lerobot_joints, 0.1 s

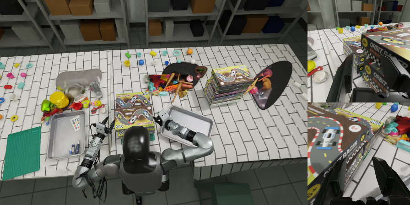R joints -79 -98 78 -41 91 1 -8, 294 -86 126, 70 58 -41, 64 -77 0, 39. L joints 28 63 24 -38 -63 -3 -9, 269 194 131, 91 -42 -3, -42 -91 -1, 39. Camera -146 -48 1065, 49 -2 -87, -3 -100 1
{"right_j1.pos": -79.0, "right_j2.pos": -98.0, "right_j3.pos": 77.7, "right_j4.pos": -41.4, "right_j5.pos": 91.4, "right_j6.pos": 1.0, "right_j7.pos": -8.0, "right_grip.pos": 48, "left_j1.pos": 28.3, "left_j2.pos": 62.6, "left_j3.pos": 24.3, "left_j4.pos": -37.7, "left_j5.pos": -62.8, "left_j6.pos": -3.1, "left_j7.pos": -8.7, "left_grip.pos": 48}

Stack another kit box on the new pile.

{"right_j1.pos": -84.2, "right_j2.pos": -87.5, "right_j3.pos": 75.5, "right_j4.pos": -30.1, "right_j5.pos": 94.0, "right_j6.pos": 5.5, "right_j7.pos": -3.2, "right_grip.pos": 50, "left_j1.pos": 13.5, "left_j2.pos": 68.3, "left_j3.pos": 15.7, "left_j4.pos": -30.2, "left_j5.pos": -66.6, "left_j6.pos": -0.7, "left_j7.pos": -9.6, "left_grip.pos": 50}
